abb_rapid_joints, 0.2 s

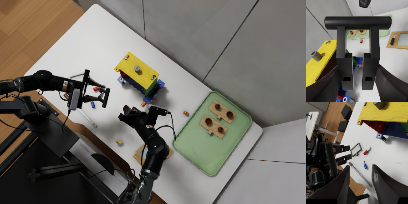R joints 16 80 -58 59 54 -30, 274 -63 301, 21 81 -55, 40 -58 -71, 34. L joints -18 71 -26 73 -39 -27, 252 89 250, 49 -79 -36, -85 -36 -38, 50. Camera 204 -239 1191, 16 14 -98, 64 -77 0
T_ROB_R: MoveAbsJ [16.2,79.5,-58.1,59.3,54.0,-30.4], vmax, fine, tool0;
T_ROB_R: g_MoveTo 34.5;
T_ROB_L: MoveAbsJ [-18.1,70.9,-25.8,72.9,-38.6,-26.8], vmax, fine, tool0;
T_ROB_L: g_MoveTo 50.0;

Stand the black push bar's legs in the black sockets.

T_ROB_R: g_MoveTo 34.6;
T_ROB_L: MoveAbsJ [-19.5,83.0,-30.4,67.9,-47.8,-21.7], vmax, fine, tool0;
T_ROB_L: g_MoveTo 8.6;
